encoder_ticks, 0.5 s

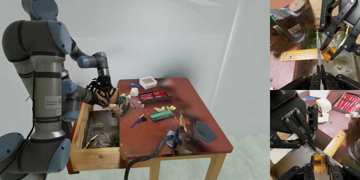R joints -7 -122 -137 26 62 32, 324 179 26, 53 47 -71, 66 -75 0, 27. L joints -56 -89 -150 -44 61 130, 347 221 15, 11 -52 -85, -99 0 -13, 5. Camera 386 -820 742, 11 84 -53, 99 -12 1
1967,663,487,2342,2758,2407,27,1415,1034,343,1544,2738,3526,5

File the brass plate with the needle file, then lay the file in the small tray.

1966,662,486,2339,2758,2407,0,1458,1021,364,1509,2749,3574,0
